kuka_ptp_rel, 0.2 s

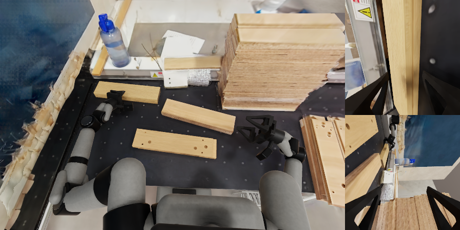R joints 25 29 33 -118 12 -82 -66, 326 -192 185, 37 93 5, -2 -5 100, 86. L joints 9 56 12 -104 -32 -18 -30, 535 369 48, 80 -26 -54, -54 6 -84, 63. Camera 43 61 738, 49 4 -87, 5 -100 -2

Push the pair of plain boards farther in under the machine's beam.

R: PTP_REL {A1 -0.34, A2 0.19, A3 -0.22, A4 0.27, A5 -0.07, A6 -0.35, A7 -0.01}
R: GRIP(86.3)
L: PTP_REL {A1 -2.09, A2 -0.85, A3 -1.51, A4 2.39, A5 -0.07, A6 -1.15, A7 -0.37}
L: GRIP(64.1)
